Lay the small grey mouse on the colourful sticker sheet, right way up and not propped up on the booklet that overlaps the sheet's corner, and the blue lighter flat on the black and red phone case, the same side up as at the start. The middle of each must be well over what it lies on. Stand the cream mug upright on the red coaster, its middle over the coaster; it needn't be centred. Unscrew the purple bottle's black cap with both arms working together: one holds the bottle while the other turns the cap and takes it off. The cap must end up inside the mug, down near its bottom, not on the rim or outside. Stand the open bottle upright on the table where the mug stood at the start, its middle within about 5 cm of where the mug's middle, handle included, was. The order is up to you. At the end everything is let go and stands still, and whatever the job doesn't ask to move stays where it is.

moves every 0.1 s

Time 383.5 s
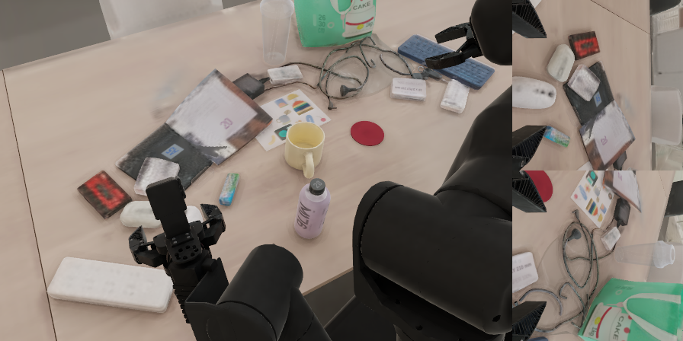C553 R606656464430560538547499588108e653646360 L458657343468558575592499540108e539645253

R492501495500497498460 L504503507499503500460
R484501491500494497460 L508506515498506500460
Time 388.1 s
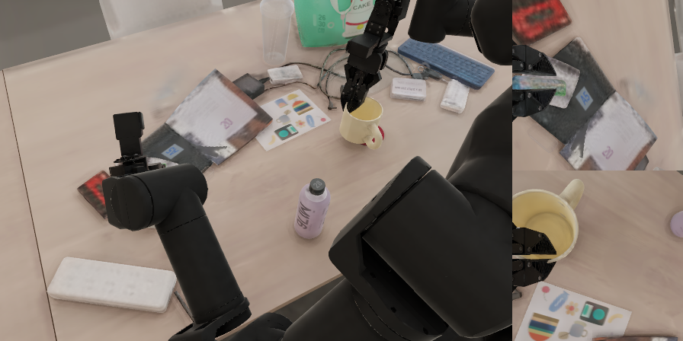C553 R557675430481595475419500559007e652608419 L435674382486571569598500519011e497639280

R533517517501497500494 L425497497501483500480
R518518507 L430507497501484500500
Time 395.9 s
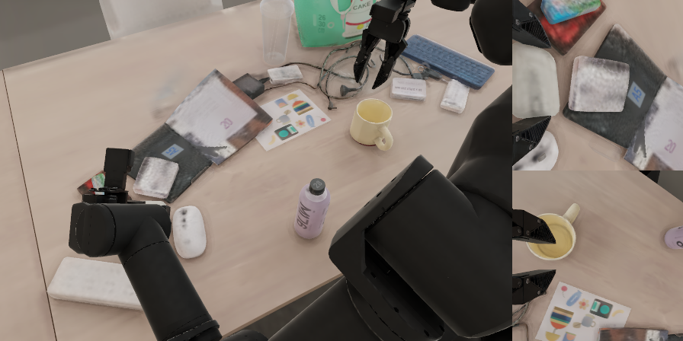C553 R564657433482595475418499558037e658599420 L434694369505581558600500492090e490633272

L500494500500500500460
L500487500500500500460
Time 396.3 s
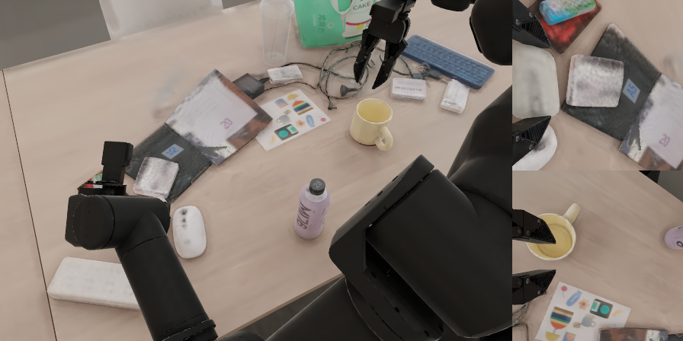C553 R564657433482595475418499558037e658599420 L435686369507582557599499489090e488631272

L519455521501509501490
L536466534501510501490
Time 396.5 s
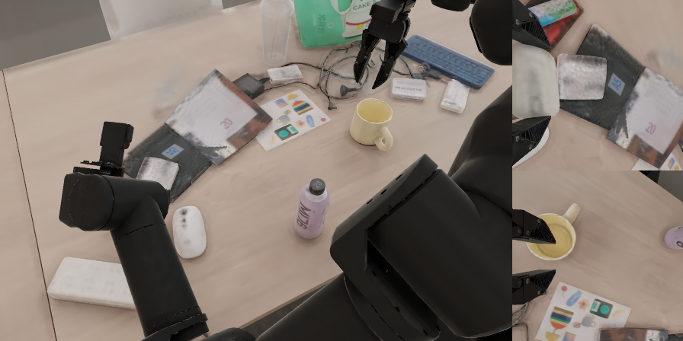C553 R564657433482595475418499558037e658599420 L440678373510582557599500484090e485629273

L551483543501512500490
L552492546501512501490
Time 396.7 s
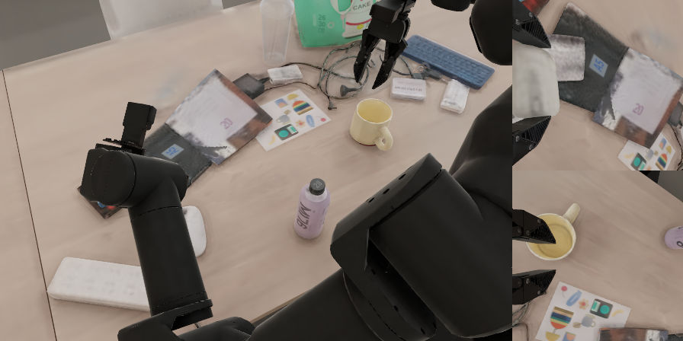C553 R564657433482595475418500558037e658599420 L450676381514582556597500476090e485629278

L554498546500512500490
L554497546500513500490
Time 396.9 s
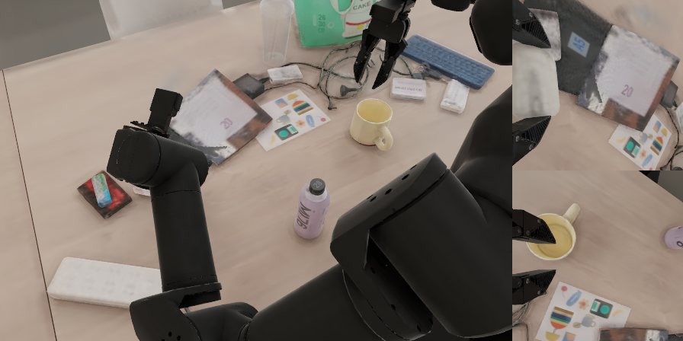C553 R564657433482595475418500558037e658599420 L461676390519582554595500468090e486631284

L553496546501512500490
L553497546501512500490
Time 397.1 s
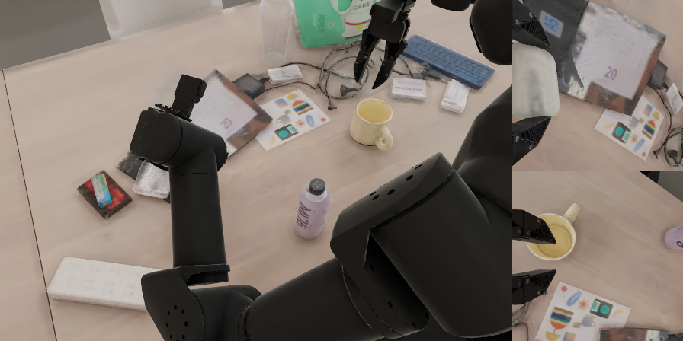C553 R564657433482595475418500558037e658599420 L469676397522582553592500462090e486631289

L553498545500512500490
L552498545500512500490
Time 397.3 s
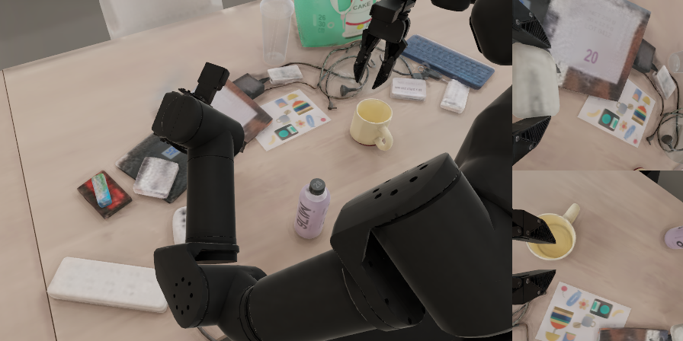C553 R564657433482595475418500558037e658599420 L479676406526582551589500454090e488631296

L552498545500512500490
L552498545500512500490
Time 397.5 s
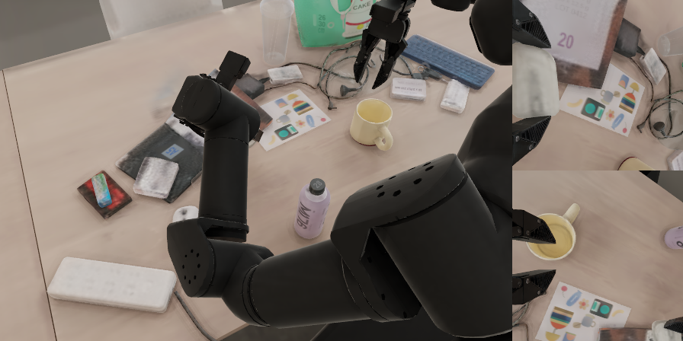C553 R564657433482595475418500558037e658599420 L493676416532582548584500446090e491631307

L552498545500512500490
L552498545501512500490
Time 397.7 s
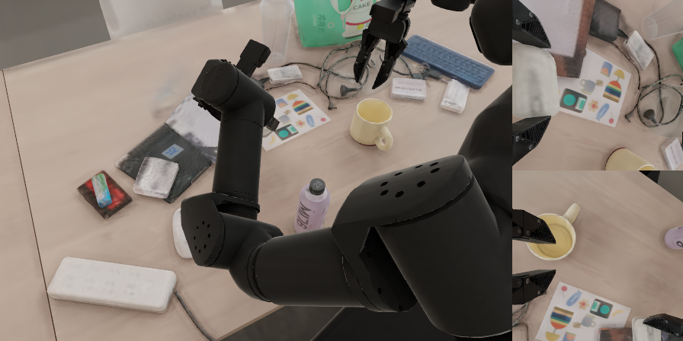C553 R564657433482595475418500558037e658599420 L504676425536582546579500439090e494629316

L552498544501511500490
L551498544500511501490
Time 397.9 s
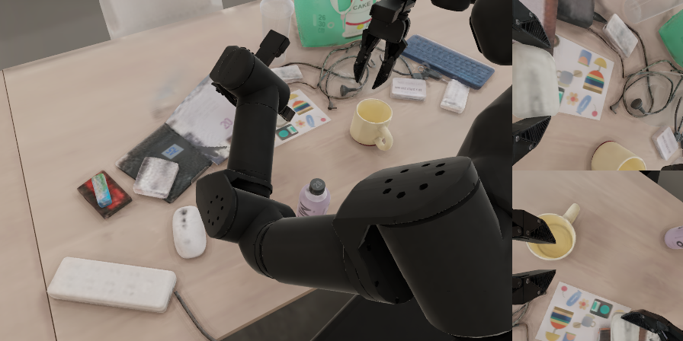C553 R564657433482595475418500558037e658599420 L514676434539581543574500433090e499627325

L546512541500510501490e520479543
L540526537500509500490e514472539
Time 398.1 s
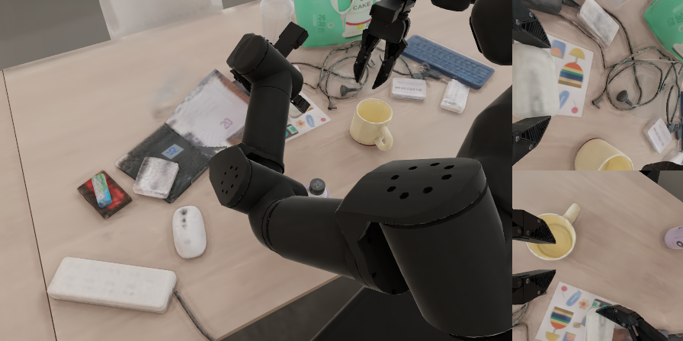C553 R564657433482595475418500558037e658599420 L525679442543581541569500427090e503623333

L520539519499505501490
L503540507
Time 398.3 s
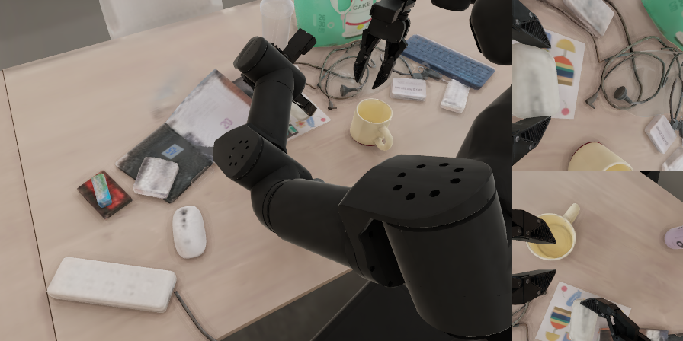C553 R564657433482595475418500558037e658599420 L529686446544581539567500426090e504619338

L497531500
L496519499
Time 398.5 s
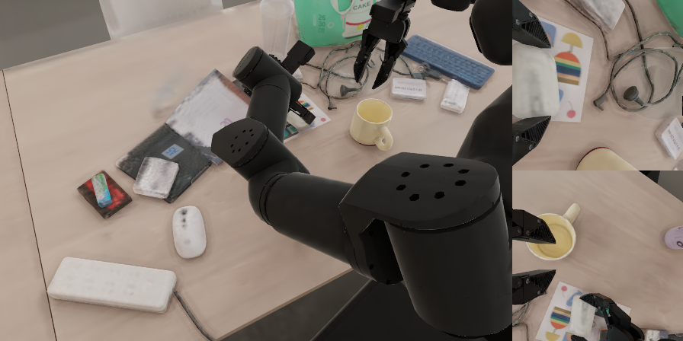C553 R564657433482595475418500558037e658599420 L529692445544581539567500426090e504617339

L496506501
L497502500
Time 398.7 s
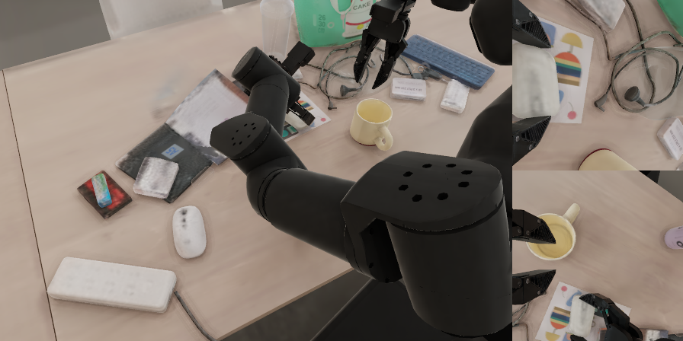C553 R564657433482595475418500558037e658599420 L529693446543581539566500425090e504616339

L497501500
L497501500
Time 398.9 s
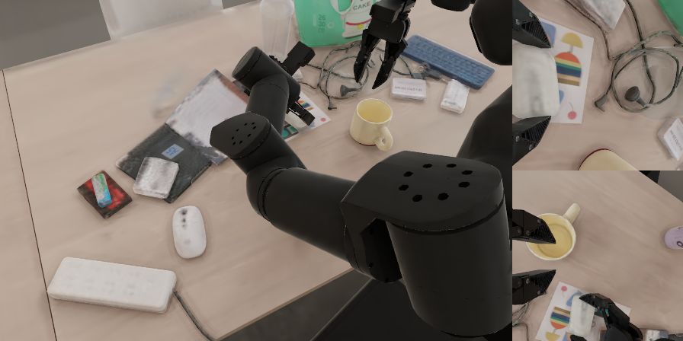C553 R564657433482595475418500558037e658599420 L529693446543581539566500425090e504616340

L497501499
L498501499
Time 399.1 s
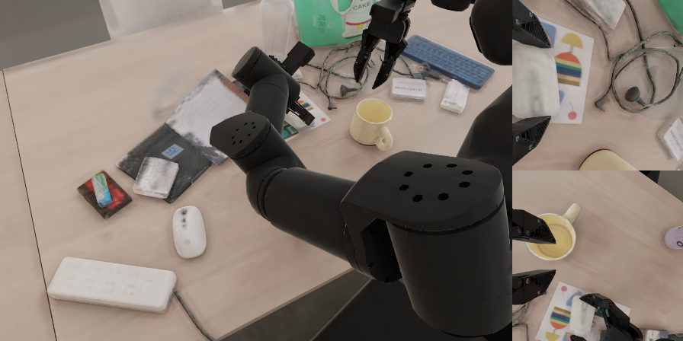C553 R564657433482595475418500558037e658599420 L528693446543581539566500425090e503615340

L498501500
hold
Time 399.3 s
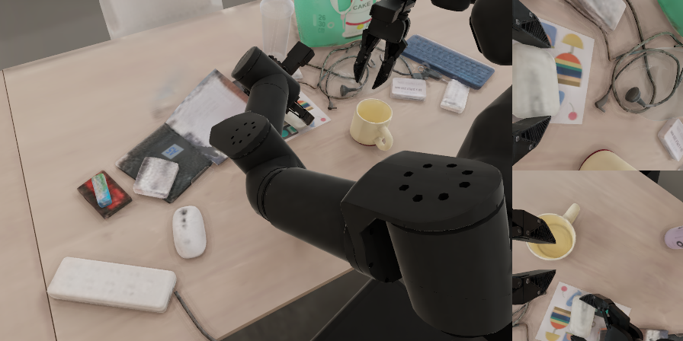C553 R564657433482595475418500558037e658599420 L528693446543581539567500425090e503615340

hold
hold
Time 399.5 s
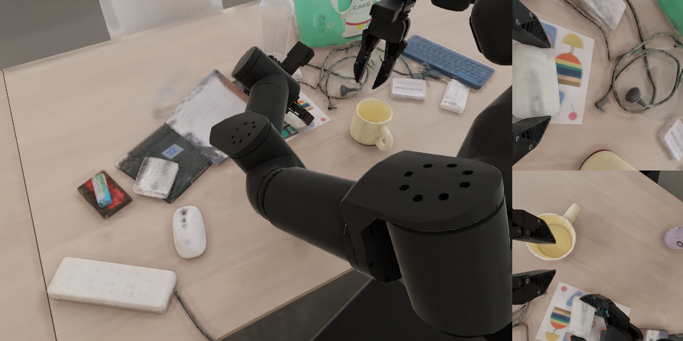C553 R564657433482595475418500558037e658599420 L528693446543581539567500425090e503615340

hold
L499501499500500500516
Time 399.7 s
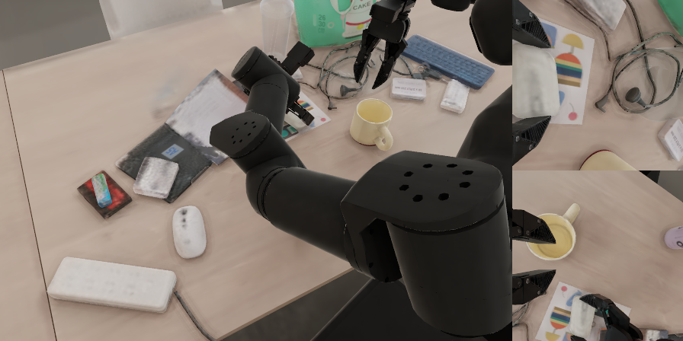C553 R564657433482595475418500558037e658599420 L528693446543581539567500425090e503615340

L499500499500500500516
L499500499500500500515
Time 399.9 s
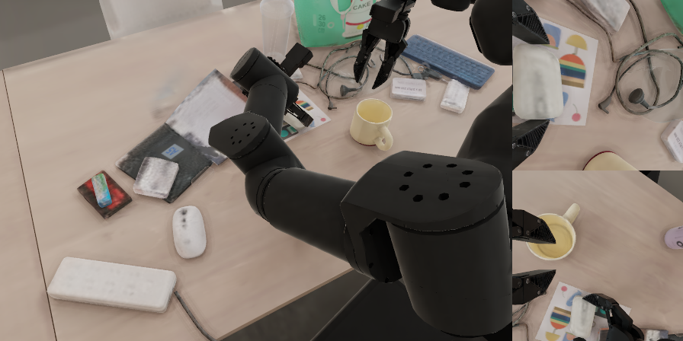C553 R564657433482595475418500558037e658599420 L527694445542582539567500426101e503615339

L503498502500500499508
L504489502
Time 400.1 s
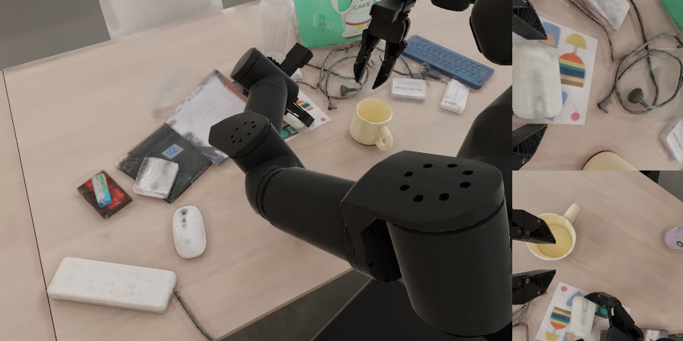C553 R564657433482595475418500558037e658599420 L528693445543582538567500426106e503615339

L502480501
L501460501501502498500
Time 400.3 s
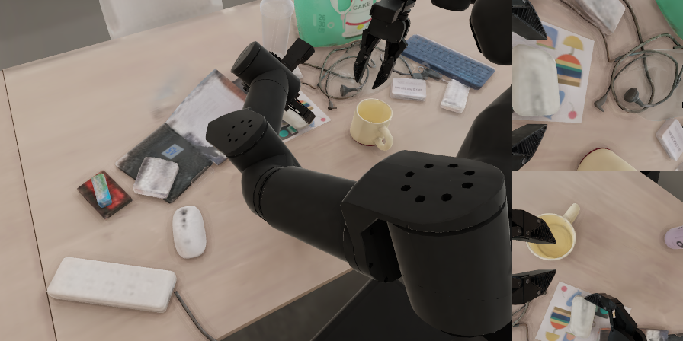C553 R564657433482595475418500558037e658599420 L528689445543582538567499426106e501614339

L500444500502504497500
L490443485504507494492
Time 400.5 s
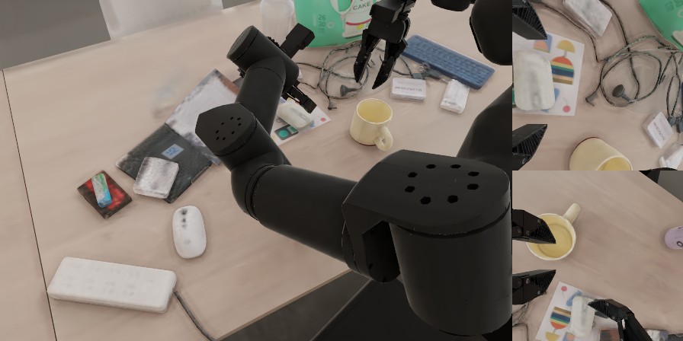C553 R564657433482595475418500558037e658599420 L528678444547580537564498423105e496611337

L483451467505510490492
L471475451505511489493
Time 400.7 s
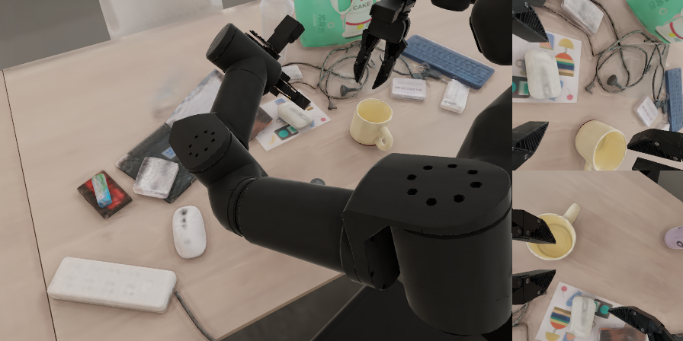C553 R564657433482595475418500558037e658599420 L523669436556575536557497418100e487611329

L471490444506512489500
L470502438504511489500
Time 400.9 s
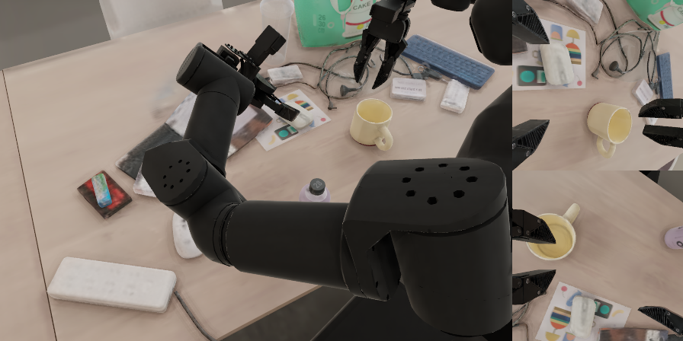C553 R564657433482595475418500558037e658599420 L517668424564569533550496413098e481612318

L470501439504511489500
L474500438505511489500
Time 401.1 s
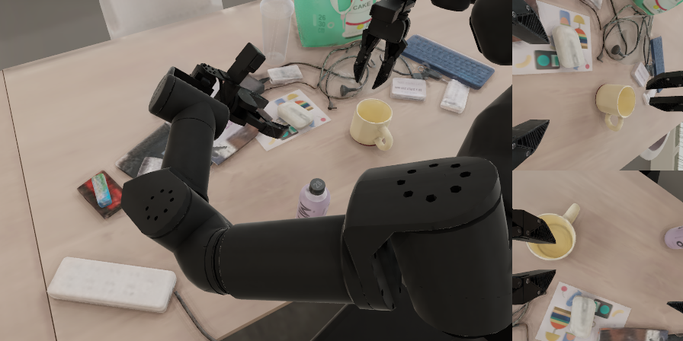C553 R564657433482595475418500558037e658599420 L512668412572563529541495409098e477614308

L476501436505510489500
L484502434504511489500
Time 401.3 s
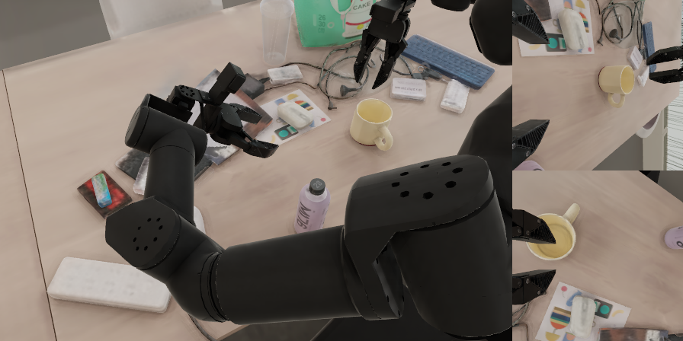C553 R564657433482595475418500558037e658599420 L508668399579556525533496406098e475615300

L490503433504511489500
L499503433504511488500e504513463
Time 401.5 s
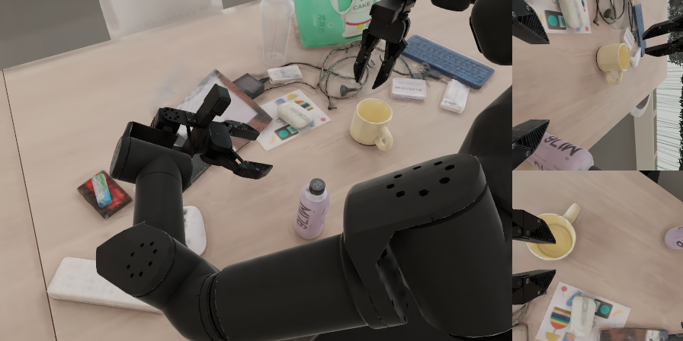C553 R564657433482595475418500558037e658599420 L506668385585549519524497403098e475617292

L504504433504510488500e506512464
L512503438504509489500
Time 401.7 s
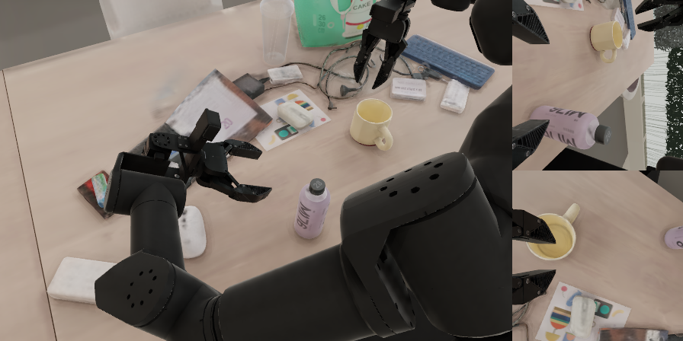C553 R564657433482595475418500558037e658599420 L508669372590541514517498401098e476619285

L515503440504509491500
L513502457503507494500
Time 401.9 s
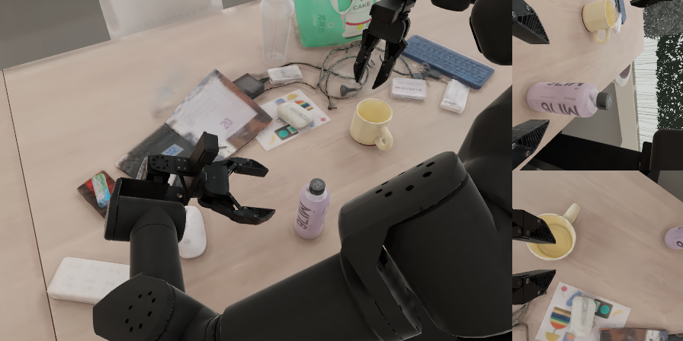C553 R564657433482595475418500558037e658599420 L510669360593536510511499401098e477620279

L508502472501503496500
L505498488
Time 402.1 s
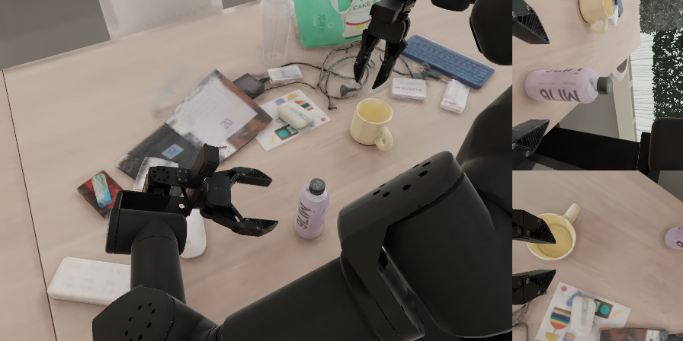C553 R564657433482595475418500558037e658599420 L512670356594534508509500400098e477620277

L502498495
L500498500
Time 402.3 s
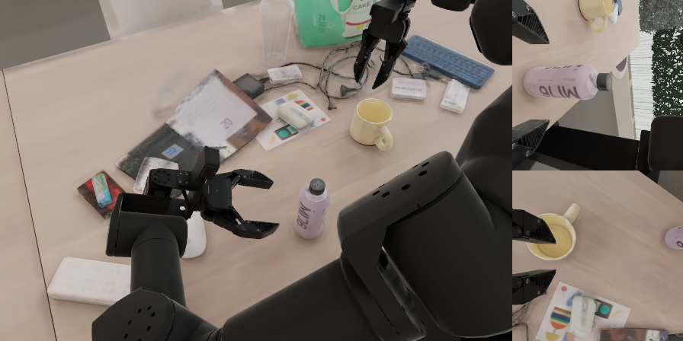C553 R564657433482595475418500558037e658599420 L512670355594534508509500400098e477620276

L499498501
L499498501
L500498501
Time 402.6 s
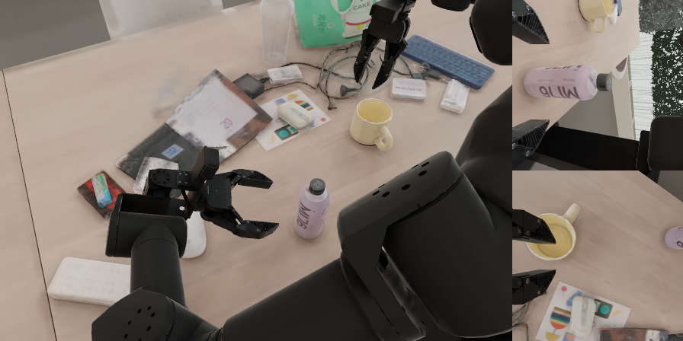C553 R564657433482595475418500558037e658599420 L512670355594533508509500400098e477620276

hold
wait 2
L512504501
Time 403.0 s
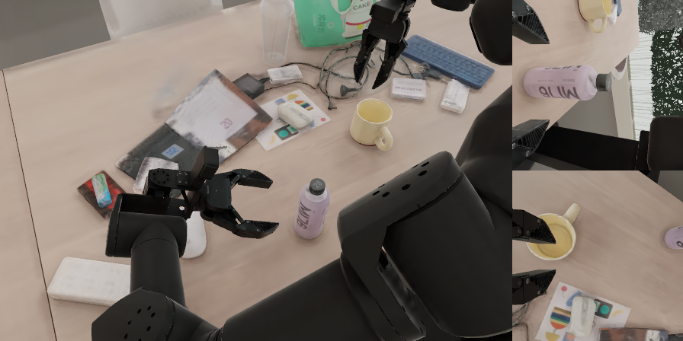C553 R564657433482595475418500558037e658599420 L512670356594533509509500400098e478620276

L523508503
L535513502
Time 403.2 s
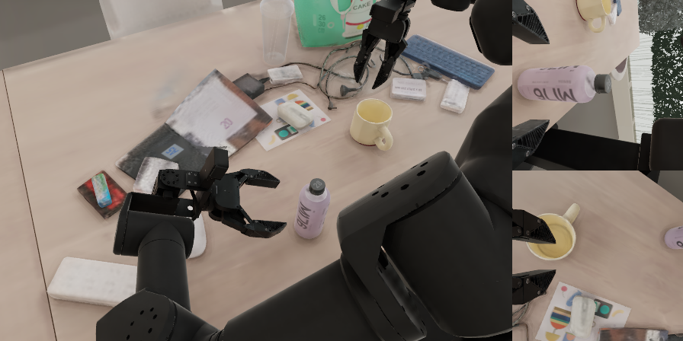C553 R564657433482595475418500558037e658599420 L517671357594534509509501400098e478621275

L542515502
L535512500
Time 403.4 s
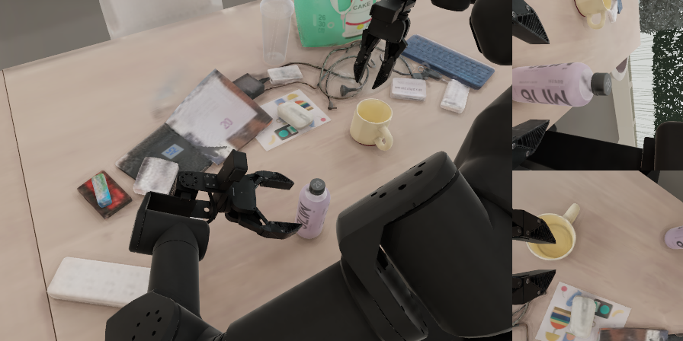C553 R564657433482595475418500558037e658599420 L525674357594533509509500400098e479622275

Re501493502 L524508499
Re501492502 L511505500499500500460
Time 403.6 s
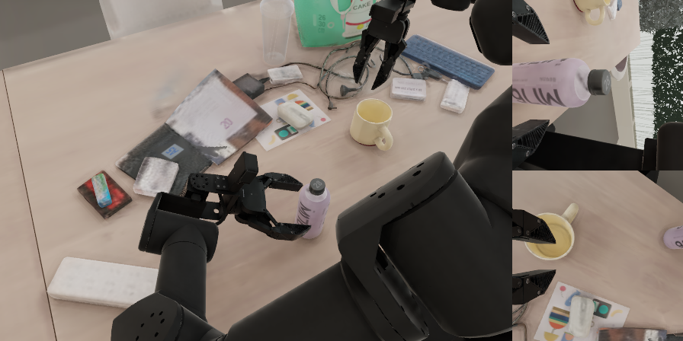C553 R563657433482595475418499557037e658598421 L528675357594533509509500400098e480623274

R502500502 L505503499499501500460
L501502499500500500460
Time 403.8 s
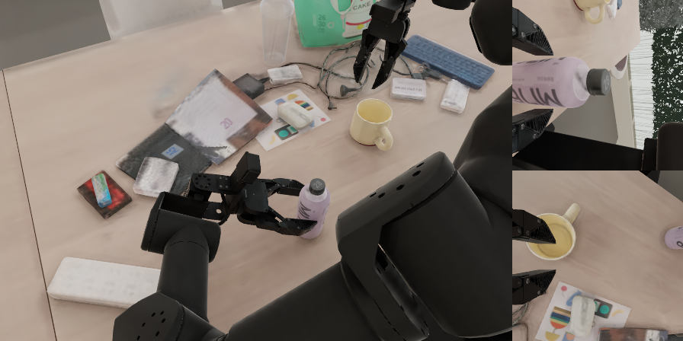C553 R564657433482595475418499557037e658597421 L529675357594533508509500400068e480623275

L500502500500500500460
L500492503500498500460
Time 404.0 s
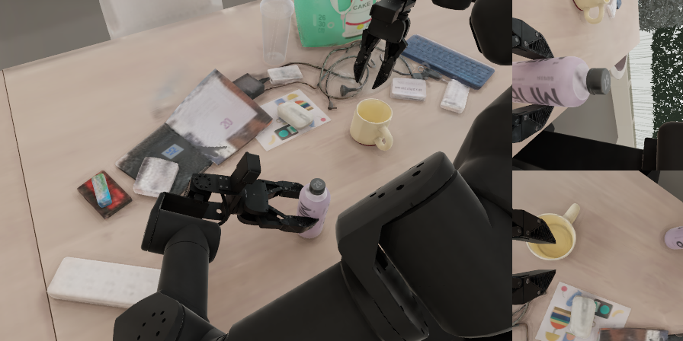C553 R564657433482595475418499557037e658597421 L530675357594533509509500400060e480623274

L500483506499497501460
L500482523500492500460
